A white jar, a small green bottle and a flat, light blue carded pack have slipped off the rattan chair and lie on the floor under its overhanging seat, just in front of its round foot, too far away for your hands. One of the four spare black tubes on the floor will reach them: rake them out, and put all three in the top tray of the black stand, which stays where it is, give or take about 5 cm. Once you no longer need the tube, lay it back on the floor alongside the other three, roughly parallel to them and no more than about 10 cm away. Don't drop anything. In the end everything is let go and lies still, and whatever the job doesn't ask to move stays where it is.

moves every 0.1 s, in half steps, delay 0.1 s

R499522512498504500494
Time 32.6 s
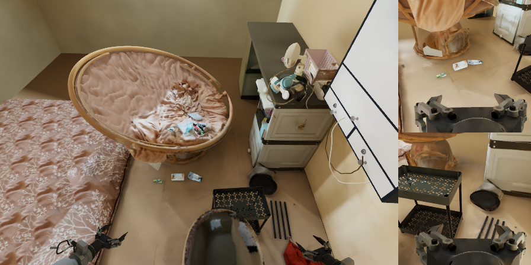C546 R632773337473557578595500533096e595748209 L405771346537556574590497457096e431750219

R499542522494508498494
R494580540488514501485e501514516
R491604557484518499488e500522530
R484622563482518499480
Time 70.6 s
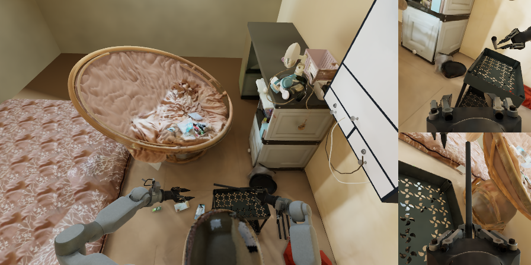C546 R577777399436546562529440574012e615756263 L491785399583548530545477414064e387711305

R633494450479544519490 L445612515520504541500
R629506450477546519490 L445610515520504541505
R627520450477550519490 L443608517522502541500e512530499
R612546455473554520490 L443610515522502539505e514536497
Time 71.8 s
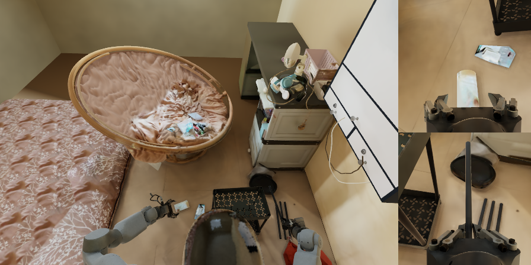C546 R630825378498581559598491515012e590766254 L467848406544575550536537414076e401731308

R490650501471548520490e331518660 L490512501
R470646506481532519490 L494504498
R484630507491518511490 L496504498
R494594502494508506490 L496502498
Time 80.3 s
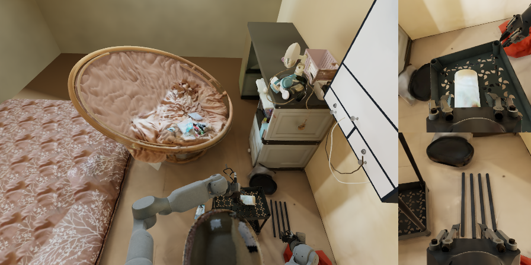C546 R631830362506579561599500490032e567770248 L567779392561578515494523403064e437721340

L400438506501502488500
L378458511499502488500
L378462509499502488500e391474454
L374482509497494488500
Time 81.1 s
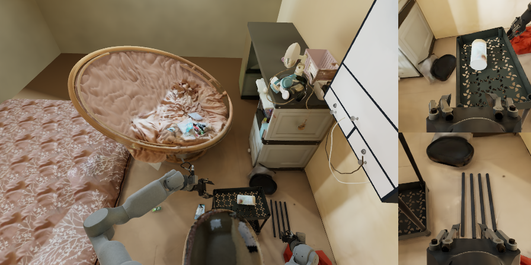C546 R631830362506579561599500490032e567770248 L522776398569569524514519403064e404720320

L450616499486444497506
L469624492484442497507
L474624496484440499505e535594440
L480622493484442499506
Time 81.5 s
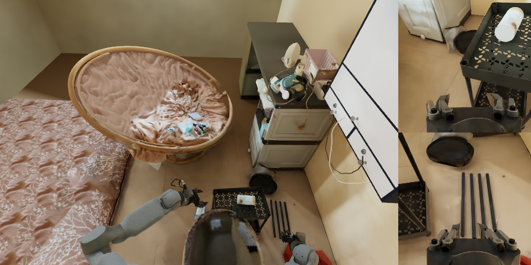C546 R631830362506579561599500490032e567770248 L513801399554571545555510417072e405735307

L474626498484440497500
L470630500484438499505
L468634498484438499500
L472634498486446499506e580558471
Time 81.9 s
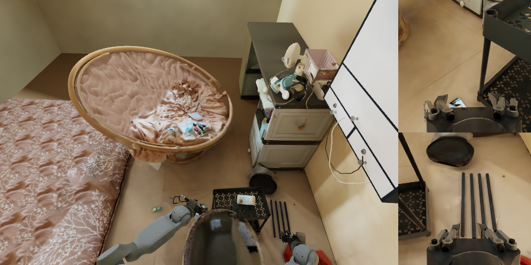C546 R631830362506579561599500490032e567770248 L508830400530576558588501453079e421754296

L470638500486450501500e577542487
L476630503490468503500
L488624501492482500500
L480594505494490502500
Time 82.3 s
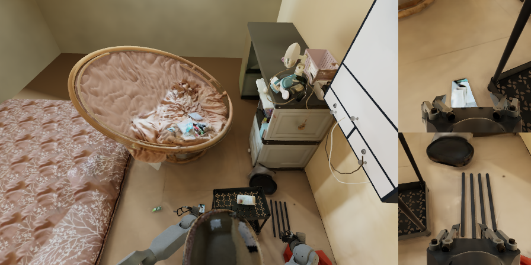C546 R631830362506579561599500490032e567770248 L506852401518579559596499472082e433760294

L488562505
L492528504
L494512498
hold
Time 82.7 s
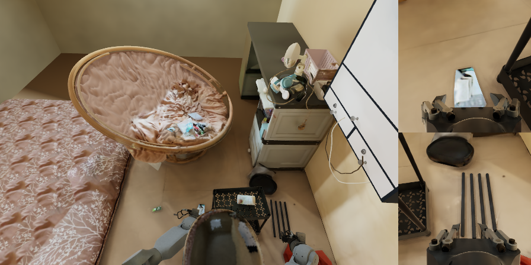C546 R631830362506579561599500490032e567770248 L504860402517580558596499473082e439761297

hold
L503518512
L507534524
L504540526
L497540522
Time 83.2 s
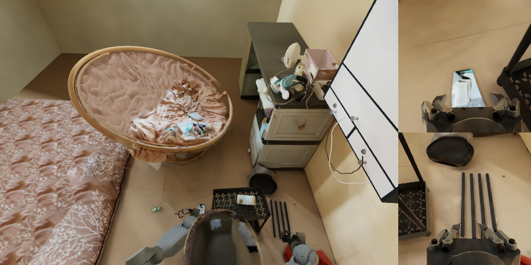C546 R631830362506579561599500490032e567770248 L507864406518580558596498473082e443761299

L493526512500498502460
L492510502500498502460
L496504498500500502460
L498502498500500500460
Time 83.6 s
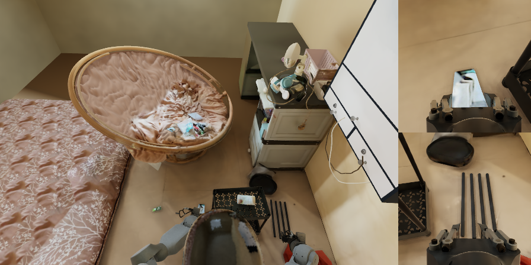C546 R631830362506579561599500490032e567770248 L506867408517579558596499474060e446761302

L498502498498500500460
L498502498498500500460
L498502498
hold
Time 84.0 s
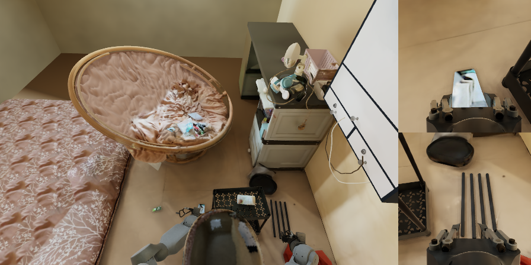C546 R631830362506579561599500490032e567770248 L506867408517580558596499474060e446761302

hold
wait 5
L498478496
L498456494
L500410498504504498490
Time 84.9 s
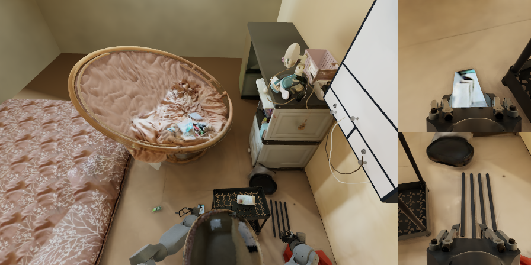C546 R631830362506579561599500490032e567770248 L505864406516581557596500474059e441760301

L506374500504510496490
L502352508506530494490
L505342514510546491490
L489342519512556493490
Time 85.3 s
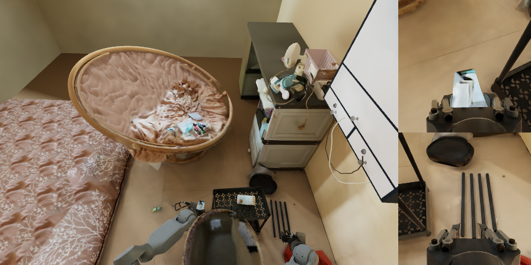C546 R631830362506579561599500490032e567770248 L503839406529579553589497455058e424752301

L495346514512564491490
L487352515512566493490e403378560
L485358515510566493490e429382558
L494364508510566495490
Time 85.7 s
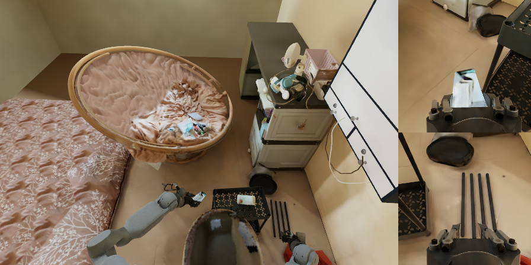C546 R631830362506579561599500490032e567770248 L503808406558573535556495418058e405732311

L500370504510566495490
L531384486506564500490
L553396479506558504490
L596424458506552504490
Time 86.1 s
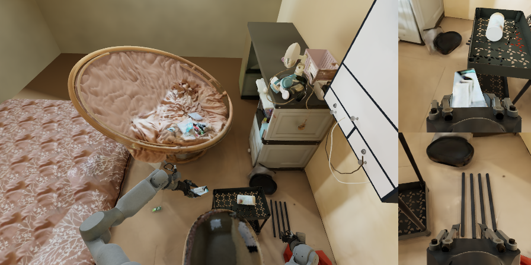C546 R631830362506579561599500490032e567770248 L509783402570571507512498401058e405717323

L611450449504542508490
L624476435503534510490e571506552
L628484434503528510490e577514546
L628492432500524508490
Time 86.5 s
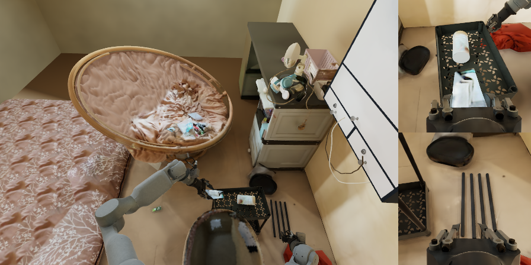C546 R631830362506579561599500490032e567770248 L536777388563577489485499401058e420715336

L621494439502524508490
L589522455502518508490
L560546470502512506490
L525572488502506504490
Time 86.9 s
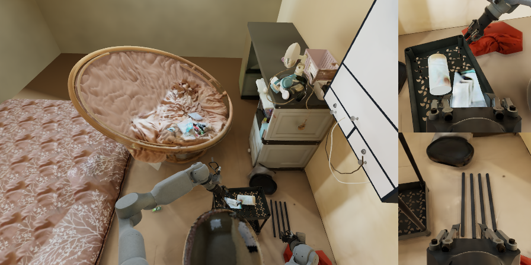C546 R631830362506579561599500490032e567770248 L552781380558579484474499403058e431717341

L512580495
L502572500
L502556500
L502528500
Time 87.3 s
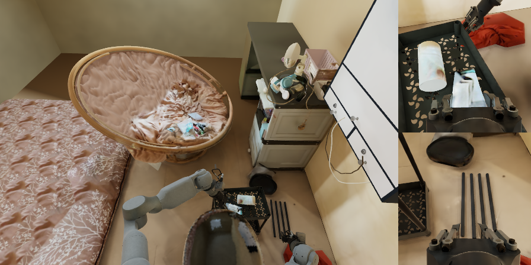C546 R631830362506579561599500490032e567770248 L553796379558580483473499404058e436722340

L502510500
hold
hold
L502502502500500500514
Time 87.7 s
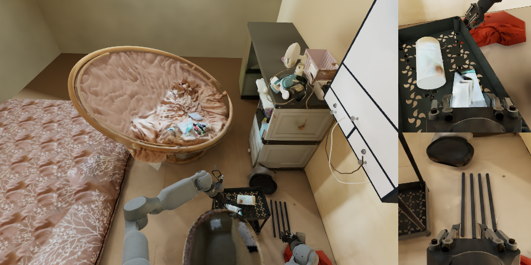C546 R631830362506579561599500490032e567770248 L553796379558580483473499404058e436722340

L502502502500500500514
L500502500500500500512
hold
hold
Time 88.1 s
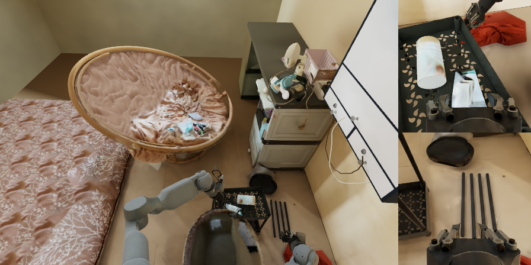C546 R631830362506579561599500490032e567770248 L553797379558580483473499404070e436722340

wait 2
L496478500
L492456502
L481426511502496498500
L471408512502494498500
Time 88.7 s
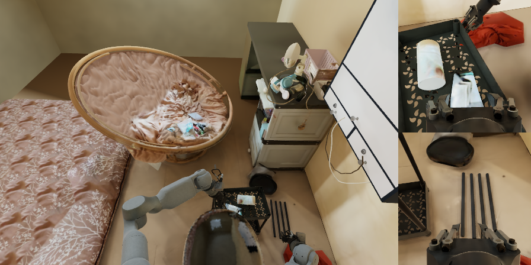C546 R631830362506579561599500490032e567770248 L551789379558580483474499403071e432720339

L445430515502482496500
L427456518502470492500
L395496516501456490500
L383510517503446488500
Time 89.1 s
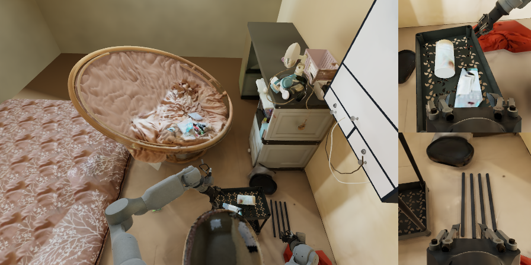C546 R631830362506579561599500490032e567770248 L535780385564577499497501400071e415719329

L375522513501444488500
L379520513501444488500
L379530515499442490500
L381538517500442492500
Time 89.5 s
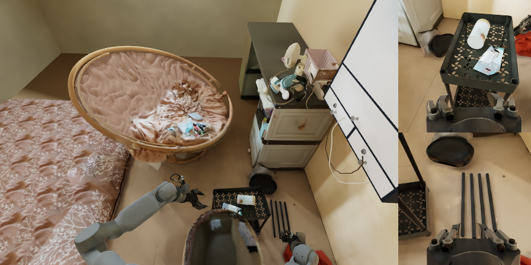C546 R631830362506579561599500490032e567770248 L505788390563571532545500411071e395725303

L383548517498444494500
L385554517498444496500
L387566519496442498506
L391574514494442500506
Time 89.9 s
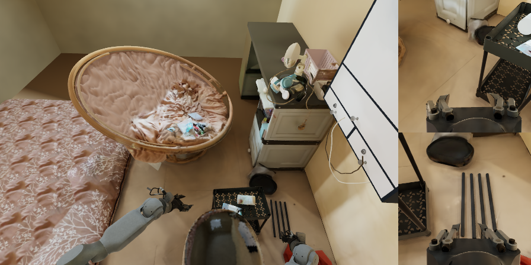C546 R631830362506579561599500490032e567770248 L480801395545571554578498438074e389728288

L393580516492440502506e504520466
L397582516490440503500e515528479
L399586516490442503505
L397588516492440500500
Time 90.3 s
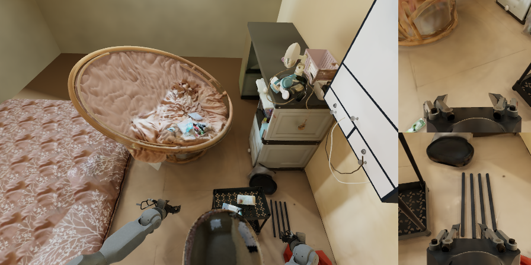C546 R631830362506579561599500490032e567770248 L459818398517575564597496478079e394736281

L393588518492440502505
L393588516490440503500
L397592518492444502505
L401598518492450502500
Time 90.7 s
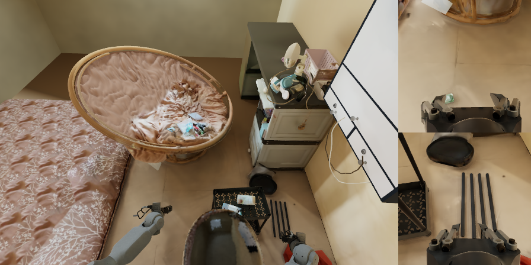C546 R631830362506579561599500490032e567770248 L438836402490579561598498519085e404747281

L425604516494464502500
L447602519496478502500
L470584508496490500500
L482560505
